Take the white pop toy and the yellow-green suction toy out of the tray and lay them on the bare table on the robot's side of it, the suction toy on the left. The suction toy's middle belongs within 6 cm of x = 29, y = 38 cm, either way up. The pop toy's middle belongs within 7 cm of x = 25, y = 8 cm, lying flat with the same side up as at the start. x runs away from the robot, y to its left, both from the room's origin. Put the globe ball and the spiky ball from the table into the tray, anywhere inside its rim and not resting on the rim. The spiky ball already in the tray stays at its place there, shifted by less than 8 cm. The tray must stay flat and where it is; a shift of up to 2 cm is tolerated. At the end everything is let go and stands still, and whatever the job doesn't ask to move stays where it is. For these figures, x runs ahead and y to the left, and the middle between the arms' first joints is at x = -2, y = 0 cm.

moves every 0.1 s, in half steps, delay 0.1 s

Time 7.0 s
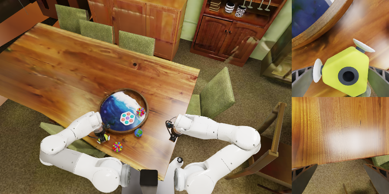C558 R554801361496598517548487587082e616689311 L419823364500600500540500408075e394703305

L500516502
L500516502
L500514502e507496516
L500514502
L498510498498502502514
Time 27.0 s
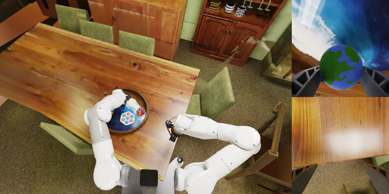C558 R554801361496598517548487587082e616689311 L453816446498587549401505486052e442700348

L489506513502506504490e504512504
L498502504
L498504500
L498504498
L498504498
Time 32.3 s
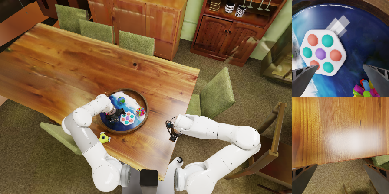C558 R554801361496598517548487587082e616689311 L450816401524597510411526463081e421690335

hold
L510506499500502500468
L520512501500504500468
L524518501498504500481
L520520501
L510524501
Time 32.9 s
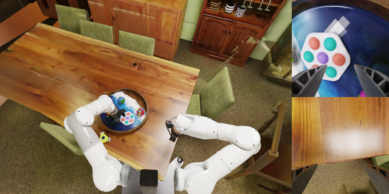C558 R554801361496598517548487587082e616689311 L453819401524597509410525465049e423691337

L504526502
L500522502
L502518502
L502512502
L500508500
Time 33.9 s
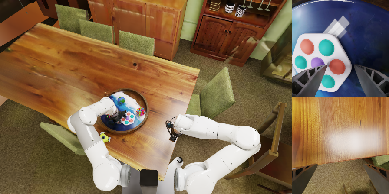C558 R554801361496598517548487587082e616689311 L454826401524597509410525465049e425695340

L500502500500500500460
L502502498500500498462
L500502498500500500462
L500502498500500500462
L500488498
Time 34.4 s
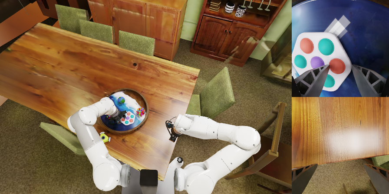C558 R554801361496598517548487587082e616689311 L454826402524597510410526465039e424695340

L500476498
L500478502
L500478504
L500472500
L500466504
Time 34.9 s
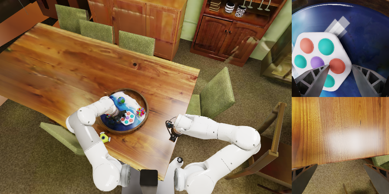C558 R554801361496598517548487587082e616689311 L454822401524597509410525465039e424693338

L502470504
L500472502
L500468502
L500468502
L500468504
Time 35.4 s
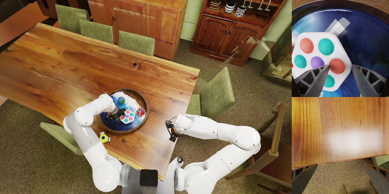C558 R554801361496598517548487587082e616689311 L454815401524597509410525465039e423689336

L500478502
L500488502
L500496500
L500496502
L500496504
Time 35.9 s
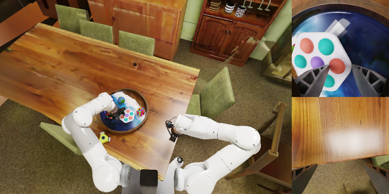C558 R554801361496598517548487587082e616689311 L454812401524597509410525465039e422687334

L500496504
L500496502
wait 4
L507502490498506500490e500500500
L530506462496520500490e500496498
L558510424496538500490e498490492
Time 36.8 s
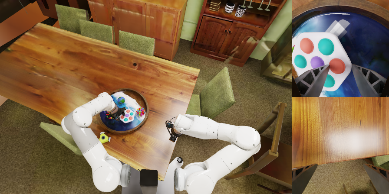C558 R554801361496598517548487587082e616689311 L455812399524597508409525468039e422686334

L580508391496554500490e493484486
L588502369498564500490e491482485
L592496358500570498490e493482482
L584490359500570496490e493484484
L569486374500564496490e493486486
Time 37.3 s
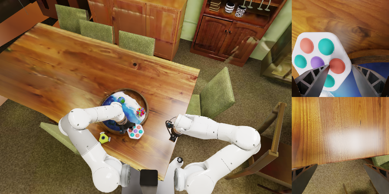C558 R554801361496598517548487587082e616689311 L474813370523597494405524518039e421683331

L550486399502552496490e495490488
L532490436502532496490e496492492
L514496473502512498490e498498496
L504498498
hold
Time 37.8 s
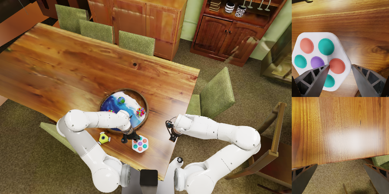C558 R554801361496598517548487587082e616689311 L483811352523597487415526547039e420681329

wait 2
L502512502
L502522500
L500530498
L498530500
L500530500
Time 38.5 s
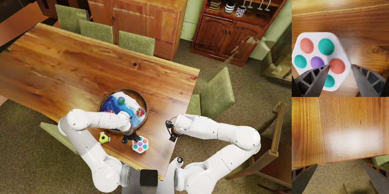C558 R554801361496598517548487587082e616689311 L483815353523597488415525547039e420683331

L502530498
L502530498
L500530498
L500528500
L500524500
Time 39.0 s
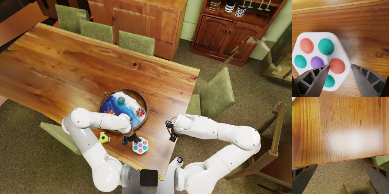C558 R554801361496598517548487587082e616689311 L483822352522597488415525547039e422688334

L502520500
L502520498
L502518498
L500518498
L502510500498500500514
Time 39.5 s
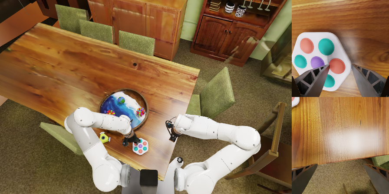C558 R554801361496598517548487587082e616689311 L483827352522597488415525547039e423691337

L502504500498500500514
L502502500500500500512
L500502496
L500502496
hold
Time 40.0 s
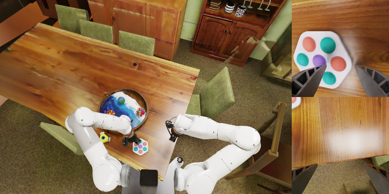C558 R554801361496598517548487587082e616689311 L483828353523597488415526547051e423691337

hold
L500490500
L500478500
L500468502
L498472500
L498474500500500500530
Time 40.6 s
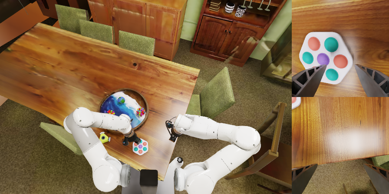C558 R554801361496598517548487587082e616689311 L483823352522597488415526547051e423689336

L498472498500500500530
L500470500500500500517
L500470500
L500470502
L500478502
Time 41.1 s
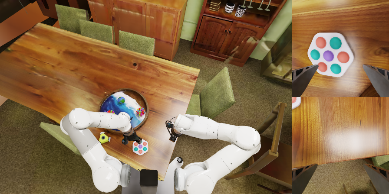C558 R554801361496598517548487587082e616689311 L483816352522597487415526547081e421684332

L500478500
L498474498
L498474500
L500486500
L500494500
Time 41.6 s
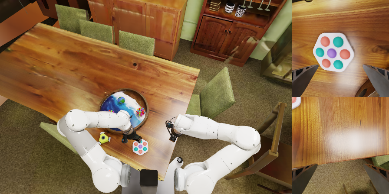C558 R554801361496598517548487587082e616689311 L483811352522597487415526547081e420681329

hold
hold
hold
hold
hold
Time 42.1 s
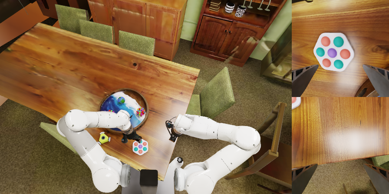C558 R554801361496598517548487587082e616689311 L483810352522597487415526547081e420681329

hold
hold
hold
hold
hold
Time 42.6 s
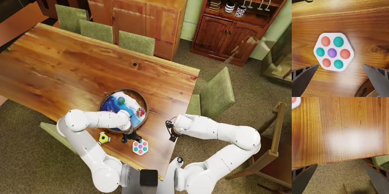C558 R554801361496598517548487587082e616689311 L483810352522597487415526547081e420681329

hold
hold
hold
hold
hold
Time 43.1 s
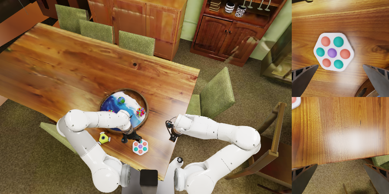C558 R554801361496598517548487587082e616689311 L483810352522597487415526547081e420681329

done
